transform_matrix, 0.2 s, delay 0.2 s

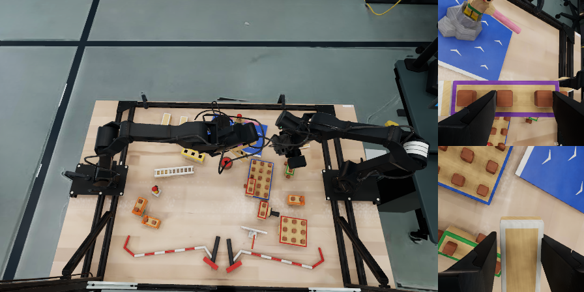R 118 -220 113, 14 23 -96, 95 23 19, 31. L 105 -53 210, 46 -54 -71, 6 -78 63, 45. Camera -307 13 1034, 42 1 -91, 2 -100 0
right matrix: -0.262 0.955 0.142 0.118 0.946 0.225 0.231 -0.220 0.189 0.195 -0.963 0.113; gripper: 0.031
left matrix: 0.886 0.062 0.460 0.105 0.332 -0.777 -0.535 -0.053 0.324 0.627 -0.709 0.210; gripper: 0.045

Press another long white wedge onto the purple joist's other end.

right matrix: -0.150 0.964 0.222 0.106 0.941 0.070 0.331 -0.207 0.303 0.258 -0.917 0.133; gripper: 0.000
left matrix: 0.902 -0.018 0.432 0.102 0.252 -0.791 -0.558 -0.058 0.352 0.612 -0.709 0.207; gripper: 0.000
